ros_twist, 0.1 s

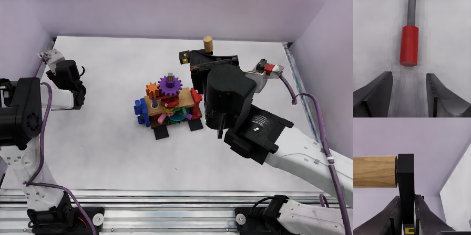R 351 -59 344, 100 -1 -10, -10 -26 -96, 10. L 509 436 34, 68 65 -33, 69 -72 0, 29. Camera -2 3 704, 46 -3 -89, 0 -100 3

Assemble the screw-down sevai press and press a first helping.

right_twist: {linear: {x: 0.014, y: 0.043, z: -0.056}, angular: {x: 0.40, y: -0.17, z: 0.01}}
right_gripper: {position: 0.000}
left_twist: {linear: {x: 0.000, y: 0.000, z: 0.000}, angular: {x: 0.00, y: 0.00, z: 0.00}}
left_gripper: {position: 0.029}
